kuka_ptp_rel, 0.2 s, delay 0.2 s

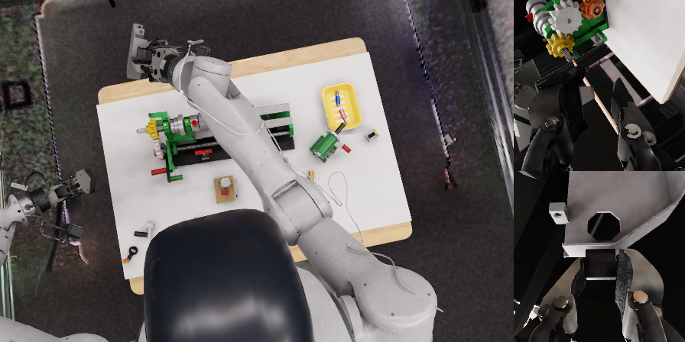R joints -37 -108 74 -50 57 38 -24, 637 121 266, 61 57 -54, -79 39 -47, 27. L joints 33 -34 11 -50 128 56 42, 399 331 120, 31 -84 -44, 16 50 -85, 20. Camera 155 -49 1361, 14 -3 -99, -20 -98 0

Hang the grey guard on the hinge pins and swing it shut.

R: PTP_REL {A1 1.19, A2 -1.98, A3 -2.46, A4 2.89, A5 7.50, A6 -5.72, A7 -7.68}
R: GRIP(0.0)
L: GRIP(20.2)
